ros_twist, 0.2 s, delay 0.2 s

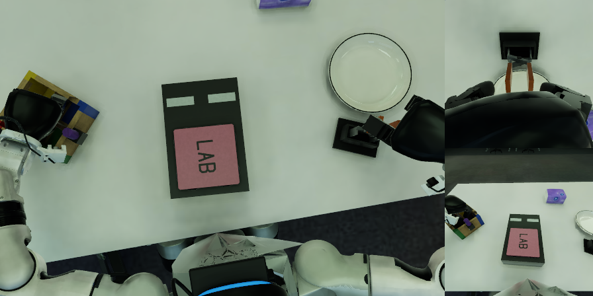R 213 -322 176, 19 -8 -98, 39 92 -1, 58, tips -32 51 130, -33 118 124, -56 44 53. L 350 309 80, 4 14 -99, 78 -63 -5, 7, tips 20 76 119, 26 95 121, 53 41 49. Camera 154 -9 780, 12 -2 -99, -16 -99 0

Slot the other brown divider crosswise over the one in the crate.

right_twist: {linear: {x: 0.000, y: 0.000, z: 0.000}, angular: {x: 0.00, y: 0.00, z: 0.00}}
right_gripper: {position: 0.064}
right_thumb: {thumb_x: 0.000, thumb_y: 0.000, thumb_z: 0.000}
right_index: {index_x: 0.000, index_y: 0.000, index_z: 0.000}
right_middle: {middle_x: 0.000, middle_y: 0.000, middle_z: 0.000}
left_twist: {linear: {x: -0.001, y: 0.000, z: -0.029}, angular: {x: 0.05, y: 0.00, z: 0.00}}
left_gripper: {position: 0.000}
left_thumb: {thumb_x: 0.000, thumb_y: 0.000, thumb_z: 0.000}
left_index: {index_x: 0.000, index_y: 0.000, index_z: 0.000}
left_middle: {middle_x: 0.000, middle_y: 0.000, middle_z: 0.000}
